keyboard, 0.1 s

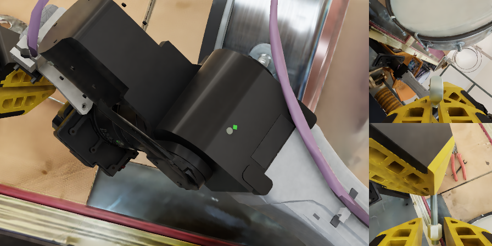R -102 669 275, -47 80 37, 60 -2 80, 21. L -140 656 297, 85 53 6, 41 -72 55, 5. Camera 1035, -2 93 36, 100 2 0

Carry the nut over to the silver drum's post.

R> x1 L> x5
